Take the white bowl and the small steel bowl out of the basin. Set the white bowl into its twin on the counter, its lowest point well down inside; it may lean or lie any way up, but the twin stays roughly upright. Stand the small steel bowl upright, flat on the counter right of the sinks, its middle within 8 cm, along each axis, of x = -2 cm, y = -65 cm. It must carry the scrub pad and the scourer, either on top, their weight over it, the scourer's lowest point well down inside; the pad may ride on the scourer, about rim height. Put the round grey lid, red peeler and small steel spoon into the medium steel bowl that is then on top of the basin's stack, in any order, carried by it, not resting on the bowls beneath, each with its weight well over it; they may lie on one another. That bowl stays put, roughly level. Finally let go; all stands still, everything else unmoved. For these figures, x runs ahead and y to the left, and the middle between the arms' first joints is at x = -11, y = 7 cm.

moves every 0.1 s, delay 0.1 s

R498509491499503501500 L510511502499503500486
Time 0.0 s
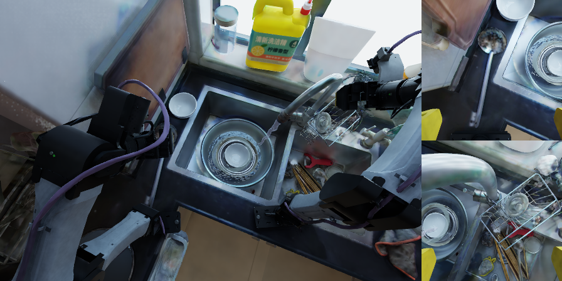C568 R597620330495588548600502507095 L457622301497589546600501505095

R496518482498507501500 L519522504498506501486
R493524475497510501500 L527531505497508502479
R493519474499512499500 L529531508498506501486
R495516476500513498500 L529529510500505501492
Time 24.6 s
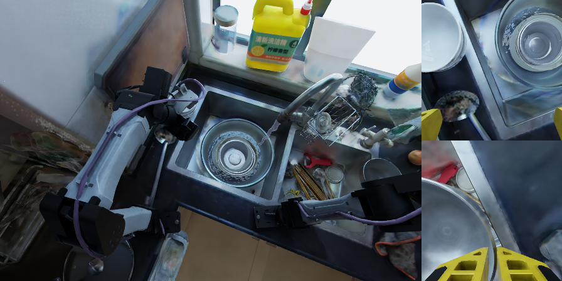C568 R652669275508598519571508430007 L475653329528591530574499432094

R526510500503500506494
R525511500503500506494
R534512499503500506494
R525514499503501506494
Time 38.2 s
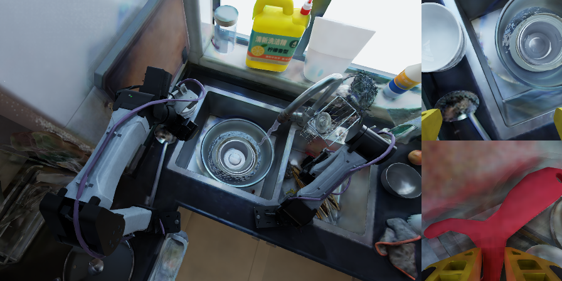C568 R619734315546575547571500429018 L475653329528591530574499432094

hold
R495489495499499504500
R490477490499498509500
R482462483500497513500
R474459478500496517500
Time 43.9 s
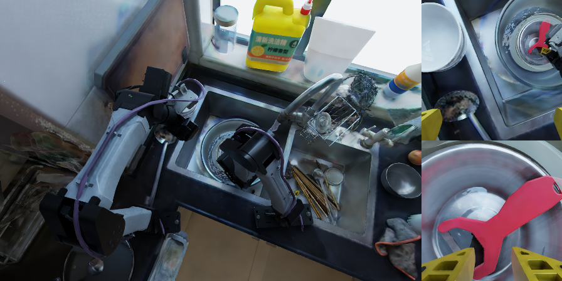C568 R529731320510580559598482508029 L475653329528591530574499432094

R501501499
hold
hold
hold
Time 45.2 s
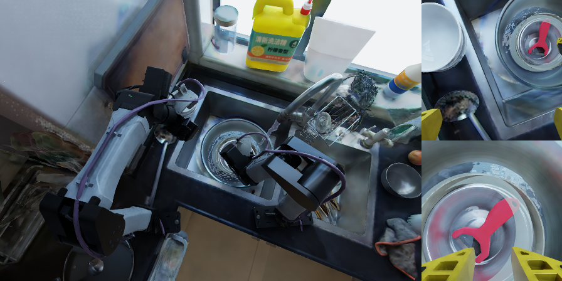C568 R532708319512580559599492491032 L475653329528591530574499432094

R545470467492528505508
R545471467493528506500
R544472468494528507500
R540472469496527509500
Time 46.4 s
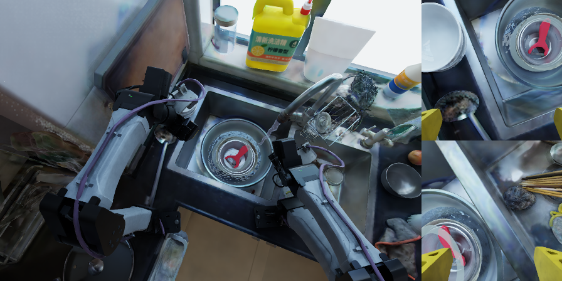C568 R568686302529587540557518420067 L475653329528591530574499432094

R515508492500516519513
R514509495501515519513
R513510497502514520507
R513511501504513520500
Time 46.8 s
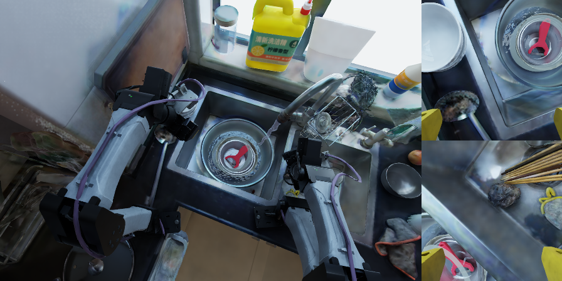C568 R577689298523592530531522408079 L475653329528591530574499432094

R513511505506513520500
R513512508508512519500
R513514510509512519500
R513516513510512518500
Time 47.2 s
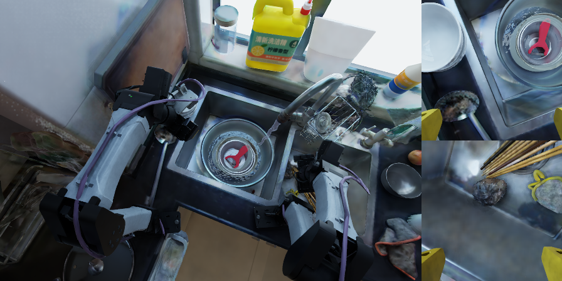C568 R582695294510597523505522403079 L475653329528591530574499432094

R513519515510513517500
R514521518510513516500
R515523520510515516500
R516525522510517515500
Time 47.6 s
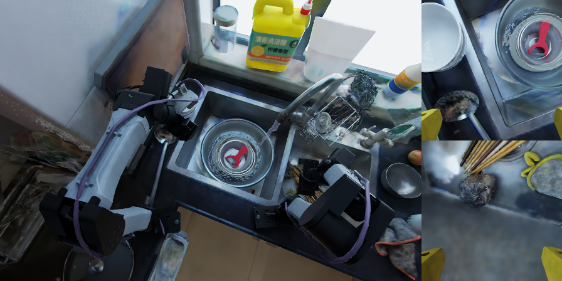C568 R585705293493598520484519403079 L475653329528591530574499432094

R517527525508519514500
R515527525507519513500
R513518523507514508500
R512514521506514506500
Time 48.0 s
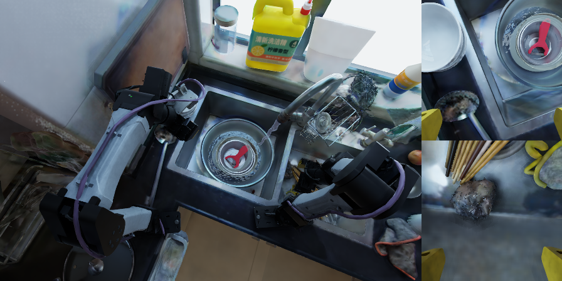C568 R587716296481596521464513407079 L475653329528591530574499432094

R510513519505513506500
R508514517503512507500
R505513514503511507500
R503505511504508505500
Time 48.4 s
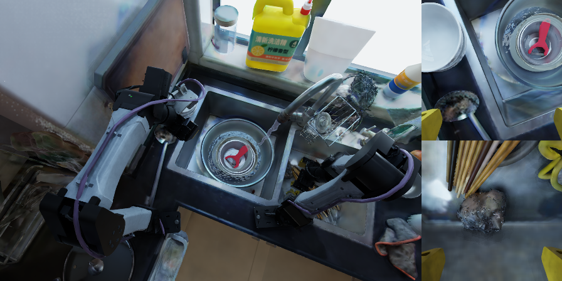C568 R589722300478595523454510412079 L475653329528591530574499432094

R502504510504507505500
R501503509503506505500
R501505509503506505500
R500505508502506505500
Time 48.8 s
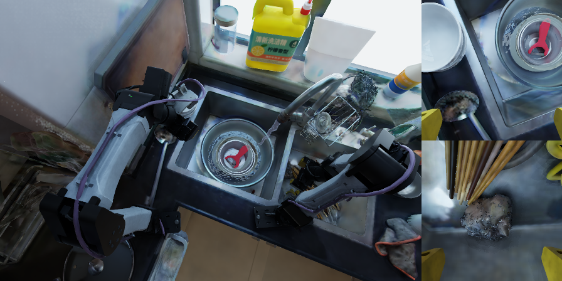C568 R590725301477594524449509415079 L475653329528591530574499432094

R499505508502506505500
R499506508502506506500
R499503507503504505500
R499500506503503504500
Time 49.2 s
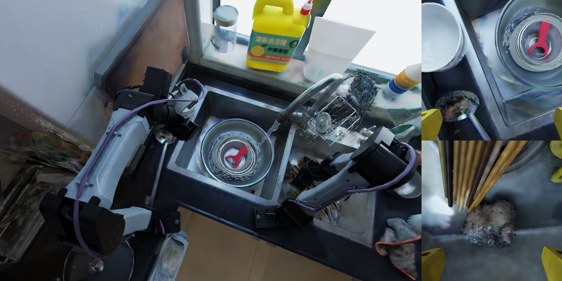C568 R591728302475594523444506417079 L475653329528591530574499432094

R498497505503502503500
R498497505503502503500
R498497504503502503500
R498497504503502503500
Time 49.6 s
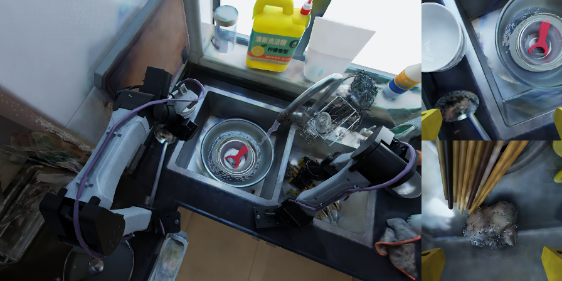C568 R591728302475594524443506418079 L475653329528591530574499432094

R498497504503501502500
R498498503
R499498501
hold
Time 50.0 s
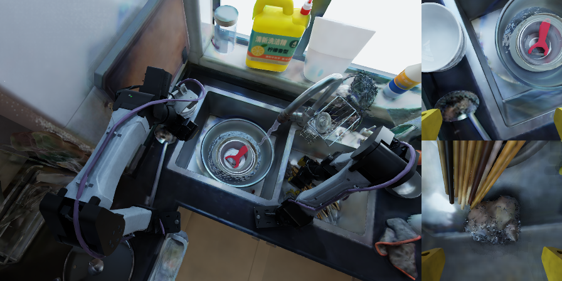C568 R590728303473593526443506418079 L475653329528591530574499432094

hold
hold
hold
R498509503
R495518506
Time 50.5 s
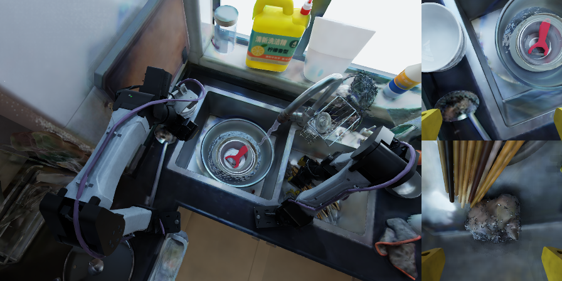C568 R590727304473593526443507418079 L475653329528591530574499432094

R492527508
R490532509
R493528511
R497524512
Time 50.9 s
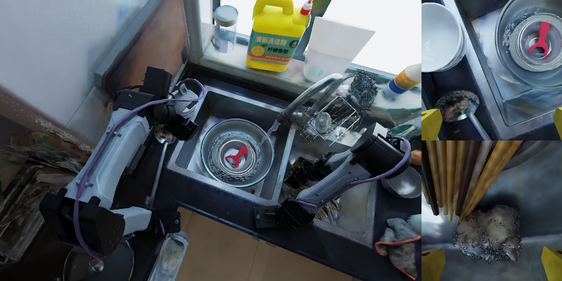C568 R587735304472593525442504419079 L475653329528591530574499432094

R501516511502500498500
R502511509
R501507506
R498505503
